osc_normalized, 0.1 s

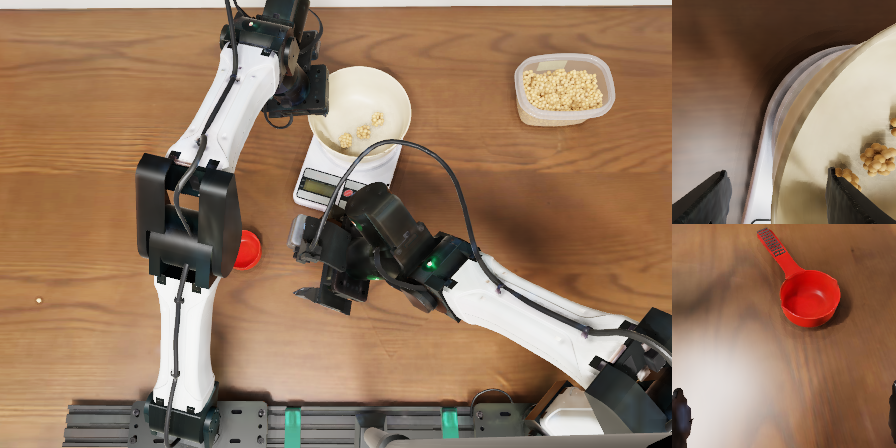R 224 88 126, 12 73 -67, 99 -17 0, 89. L 490 94 102, 19 -25 -95, -7 -97 24, 45. Camera 22 43 905, 32 1 -95, 1 -100 -1

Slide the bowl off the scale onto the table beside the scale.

[-0.002, -0.014, 0.006, 0.003, -0.004, 0.001, -1.00, 0.000, 0.000, 0.000, 0.000, 0.000, 0.000, -0.01]
